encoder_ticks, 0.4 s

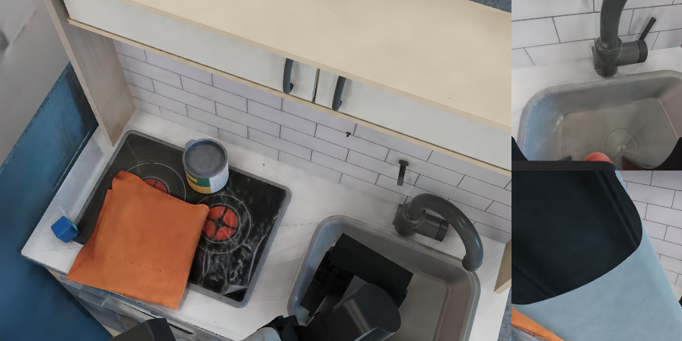R joints -40 112 52 19 -24 -19, 374 -240 -15, 79 -13 -60, -17 -98 -1, 57. Camera 116 -203 845, 40 17 -90, 38 -92 0
1594,3318,2635,2261,1777,1834,57

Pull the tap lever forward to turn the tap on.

1588,3216,2610,2242,1778,1863,56
